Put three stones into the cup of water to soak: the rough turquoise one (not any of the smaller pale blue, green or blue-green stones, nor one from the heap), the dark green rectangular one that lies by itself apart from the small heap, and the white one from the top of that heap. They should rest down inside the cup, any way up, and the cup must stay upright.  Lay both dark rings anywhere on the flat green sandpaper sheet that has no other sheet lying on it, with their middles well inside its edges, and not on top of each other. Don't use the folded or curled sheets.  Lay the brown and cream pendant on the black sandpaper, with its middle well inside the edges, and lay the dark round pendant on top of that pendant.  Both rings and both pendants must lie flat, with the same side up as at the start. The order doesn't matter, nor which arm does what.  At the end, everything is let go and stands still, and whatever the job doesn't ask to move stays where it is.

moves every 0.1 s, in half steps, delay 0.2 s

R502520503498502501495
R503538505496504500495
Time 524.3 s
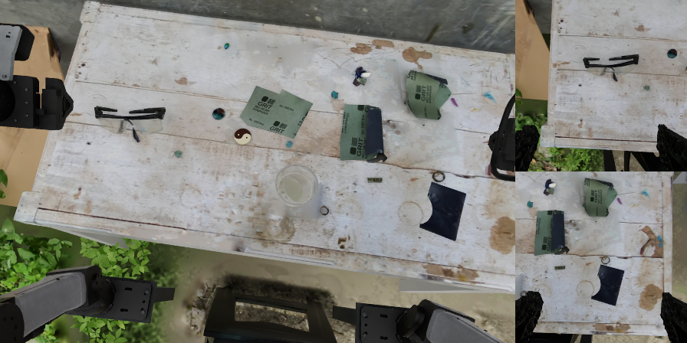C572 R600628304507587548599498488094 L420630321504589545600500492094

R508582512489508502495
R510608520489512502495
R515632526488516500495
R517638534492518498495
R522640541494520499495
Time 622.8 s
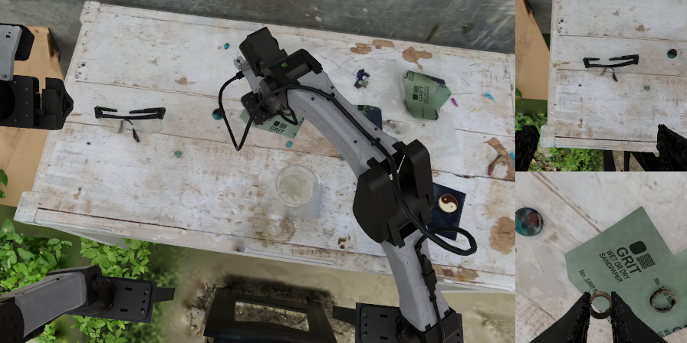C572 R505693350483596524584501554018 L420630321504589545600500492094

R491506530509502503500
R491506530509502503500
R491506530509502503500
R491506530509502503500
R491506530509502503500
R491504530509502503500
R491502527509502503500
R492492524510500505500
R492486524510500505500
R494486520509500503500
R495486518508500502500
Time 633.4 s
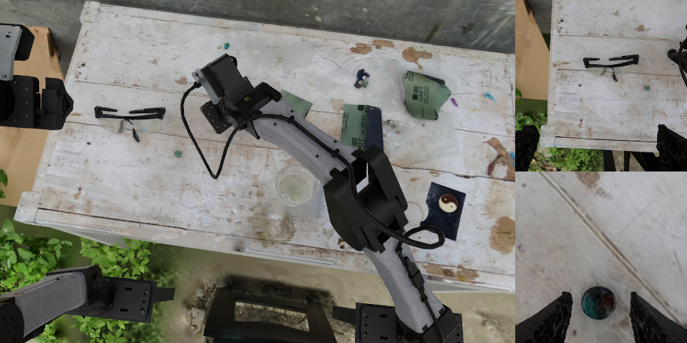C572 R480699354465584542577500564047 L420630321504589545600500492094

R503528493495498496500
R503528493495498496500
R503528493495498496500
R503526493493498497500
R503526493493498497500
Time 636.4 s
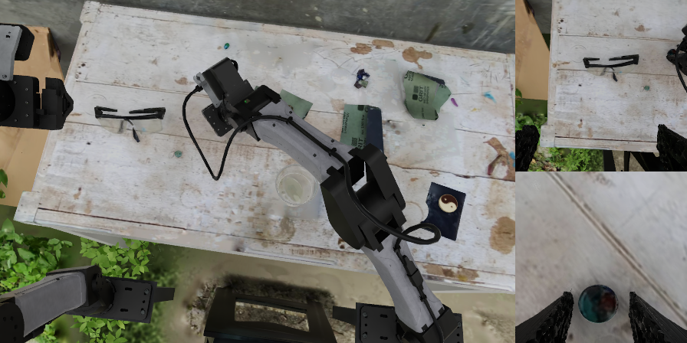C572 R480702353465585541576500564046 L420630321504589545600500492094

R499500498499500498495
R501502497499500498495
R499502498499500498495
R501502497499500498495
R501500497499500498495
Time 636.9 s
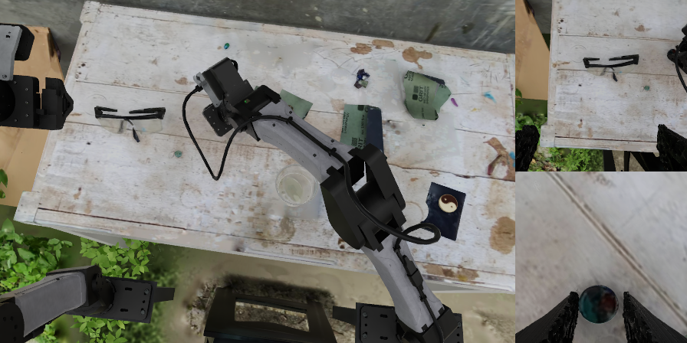C572 R480702353465585541576500565036 L420630321504589545600500492094

R501502497499500498495
R502502499499500498495
R502500499499500498495
R501502497499500498495
R502484499499500498495
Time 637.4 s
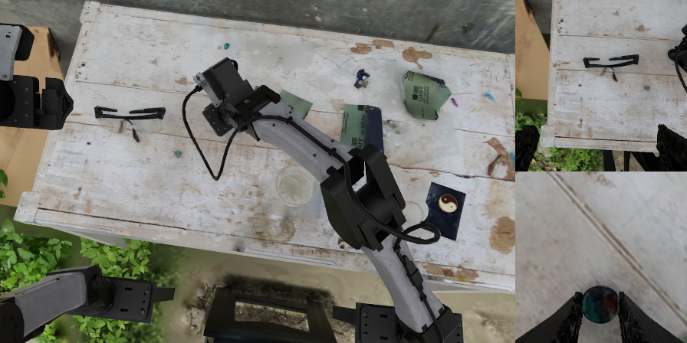C572 R480702353465584541576500565030 L420630321504589545600500492094

R502466499499500498508
R507420496
R511376495502504499500
R545350481502512499500
R577332465503520501500
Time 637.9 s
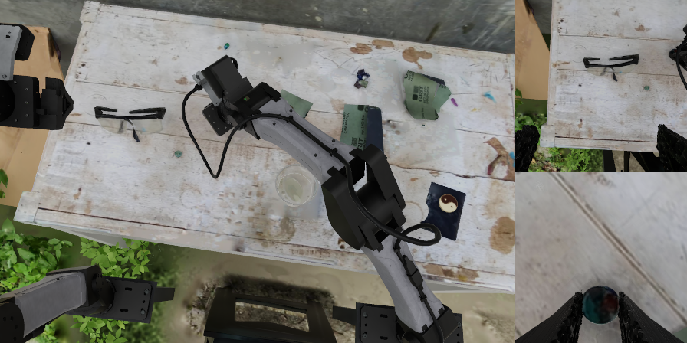C572 R480700353466586539576501565030 L420630321504589545600500492094

R621342448506532501500
R648360442509542503500
R663400443511548502500
R659428452515550505500
R654440458518552505500
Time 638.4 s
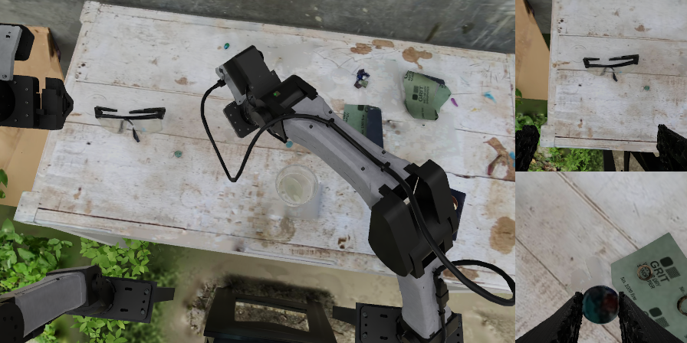C572 R498683342473588538583501556030 L420630321504589545600500492094

R652440459520552506500
R650434463523552506500
R652434462523552506500
R652440459522552505500
R656448454520550501500
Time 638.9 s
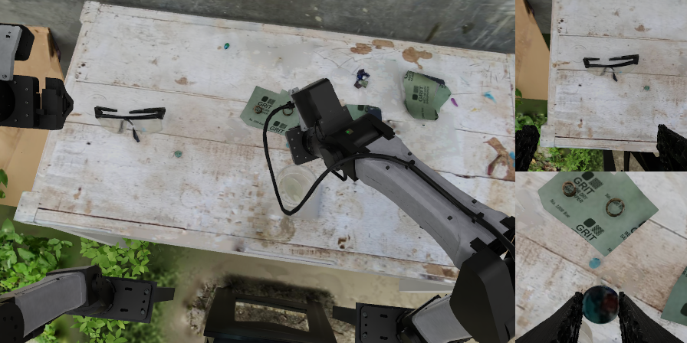C572 R529681327486589543595500532030 L420630321504589545600500492094

R657454449517550501500
R660458445516548499500
R660464438513548499500
R661472429509546496500
R660478423506544494500
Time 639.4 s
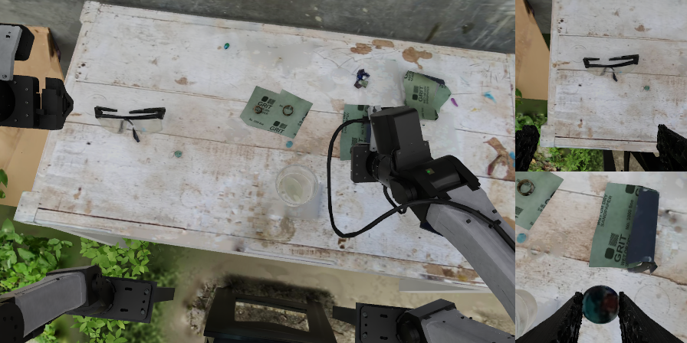C572 R559676317497587550600501503030 L420630321504589545600500492094

R655484419504542495500
R648492416502536496500
R642500418501532497500
R613530435501522497500
R582556457501514497500
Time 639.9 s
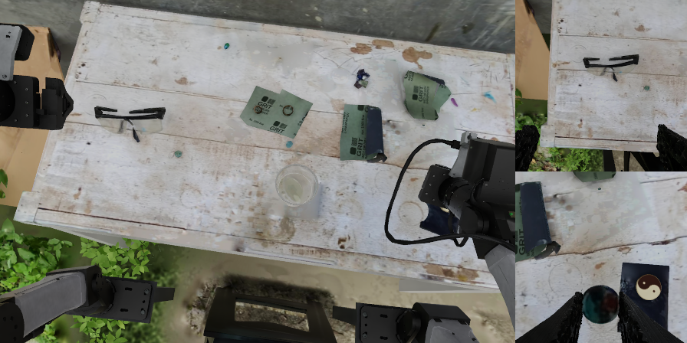C572 R594675304517585550595501468030 L420630321504589545600500492094

R541570486
R521562518511496495500
R513538532516494492500
R514520534518496491500
R516494532518498491500
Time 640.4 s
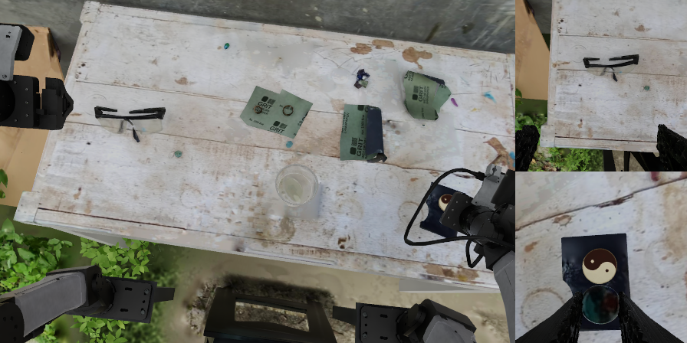C572 R606691294519589541591500458030 L420630321504589545600500492094

R513484527516498492500
R510480520515500493500
R509480513513500494500
R506482510511500495500
R505484508509500496500
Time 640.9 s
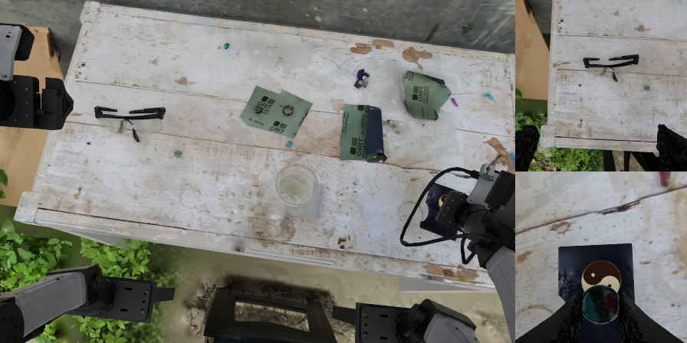C572 R607694297520587545591500459030 L420630321504589545600500492094

R504484507508500495500
R506484506508500495500
R506484506508502495500
R506484506508502495500
R506484506508502495500
R506484506508502495500
R506484506508502495500
R506484506507502496500
R506484506507502496500
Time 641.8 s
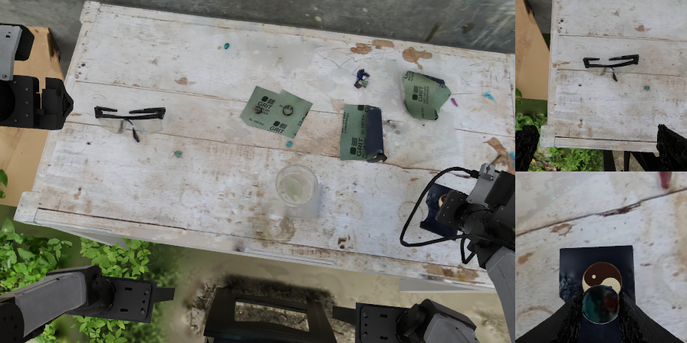C572 R607694297520587546591500459030 L420630321504589545600500492094

R505488504
R504492502
R502492503
R502492503
R502492503
R504492502
R504492502
R504494502
R501494502
R501494502
R503494501
R503496501
R503496501
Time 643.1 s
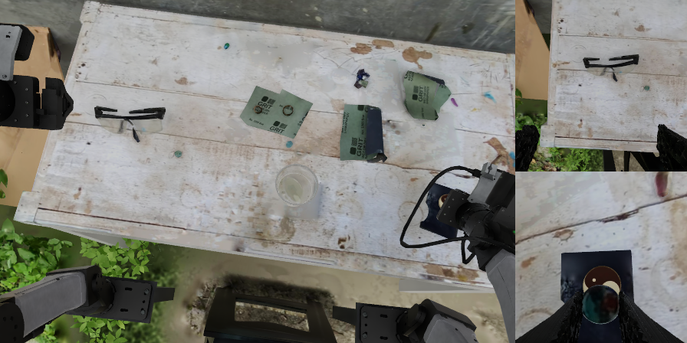C572 R607693298521585548591500459030 L420630321504589545600500492094

R501496502
R503496501
R503496501
R503496501
R501496502
R504504507
R508512509
R511524514
R510536515
R509534513
R508526509
R507518507
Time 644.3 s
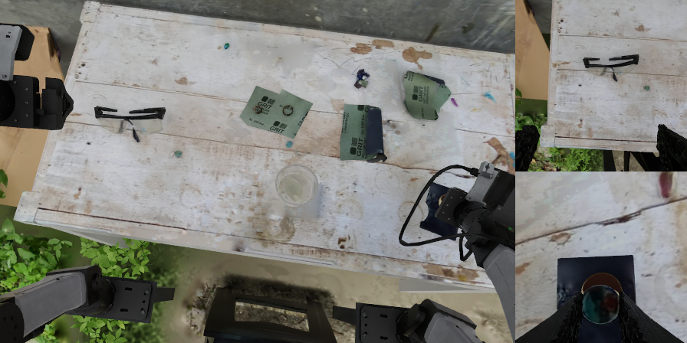C572 R608695299521585548591500459030 L420630321504589545600500492094

R506516506
R504516502
R503516501
R502512499
R502510499
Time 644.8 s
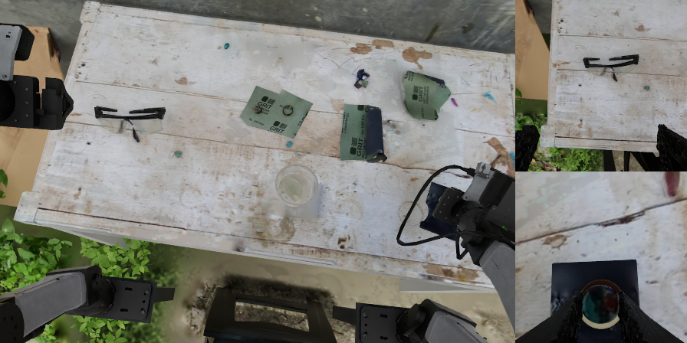C572 R609698301522584549591500459030 L420630321504589545600500492094

R502508499498500501514
R502510499497500502513
R501510497497500502507
R502510496
R502508496
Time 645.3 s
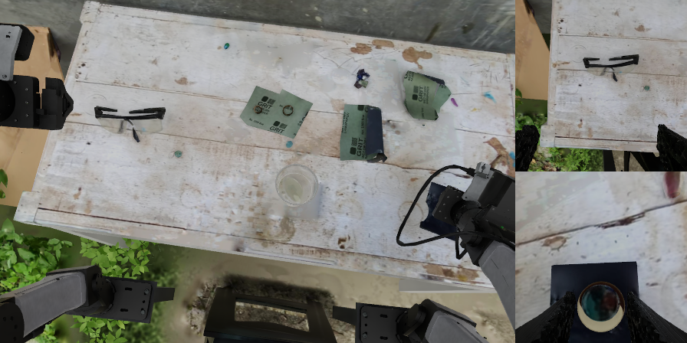C572 R609699301522584550591500459042 L420630321504589545600500492094

R502508496
R501508497
R501508497
R502508496
R502508496
R501508497
R501508497
R501508497
R501508497
R501508497
R501508497
R502504499
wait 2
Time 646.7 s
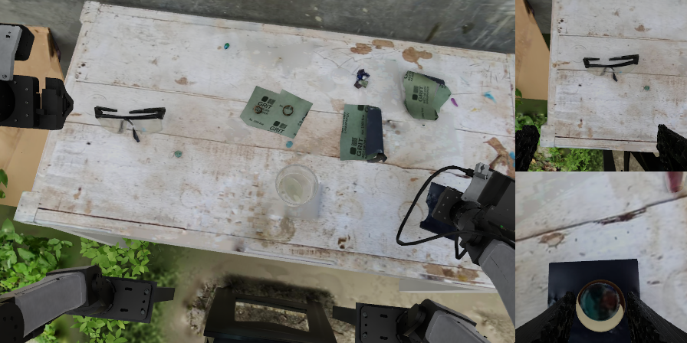C572 R609700301522585549591500459042 L420630321504589545600500492094

hold
R502480499
R500462500498500501500
R500410500494500502500
R499362503494500502500
R499328498491500504500
R490330478481500507500
R481352460470500512500
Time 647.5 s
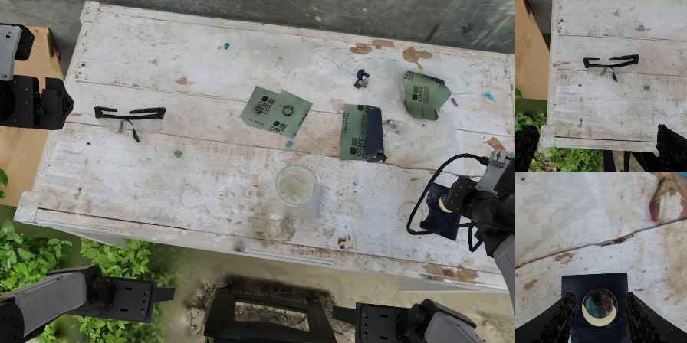C572 R611685304523583550591500459042 L420630321504589545600500492094

R476368449465500516500
R478452448459500517528
R479526449455500519528
R480572451459500517515
R486564464472500511500
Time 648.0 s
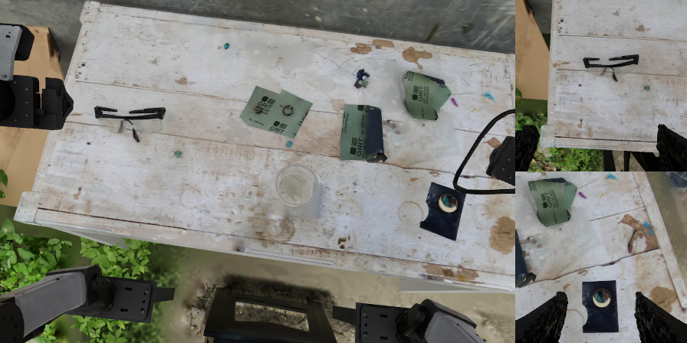C572 R611655307520586547591501459062 L420630321504589545600500492094

R490538473483500506500
R493522478491500504500
R495510484492500503500
R495510484492500503500
R496506486494500502500
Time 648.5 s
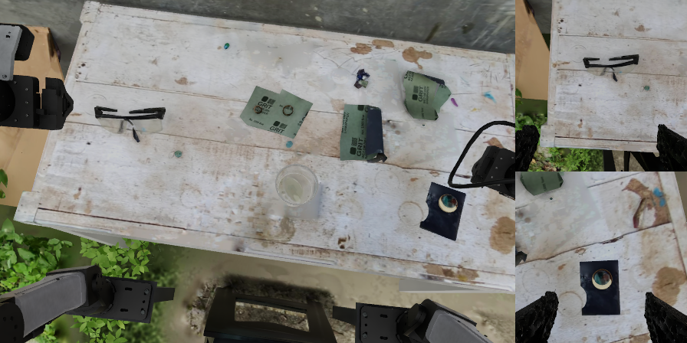C572 R610663303515592536591501459070 L420630321504589545600500492094

R496506486494500502500
R496506486494500502500
R496506486494500502500
R496506486493500500500
R496506486494500502500
R494506487494500502500
R494506487494500502500
R494506487494500502500
R494506487494500502500
R494506487494500502500
R495506489
R497504492
R500502496
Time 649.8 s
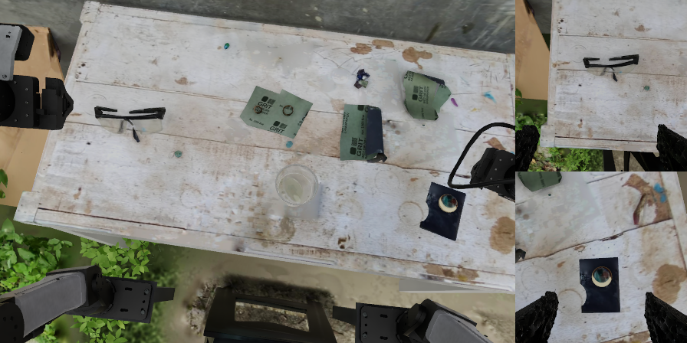C572 R610664302515593534591501458070 L420630321504589545600500492094

hold
hold
hold
hold
hold
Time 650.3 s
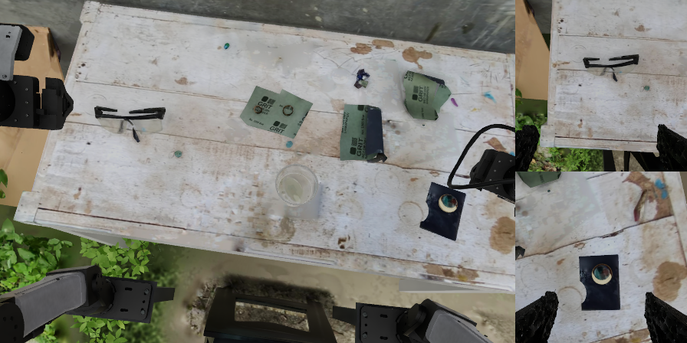C572 R609664302514593534591501458070 L420630321504589545600500492094

hold
hold
hold
hold
hold
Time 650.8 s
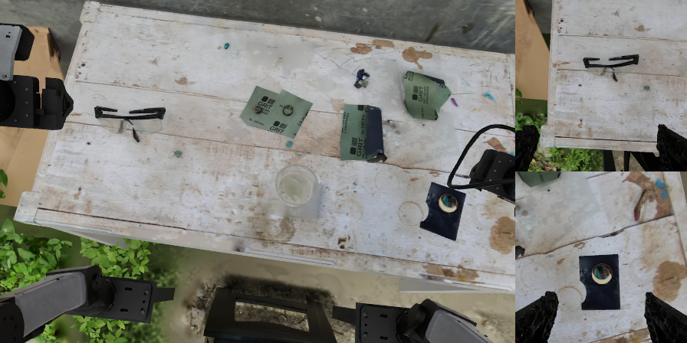C572 R609664302514593533591501458070 L420630321504589545600500492094

done
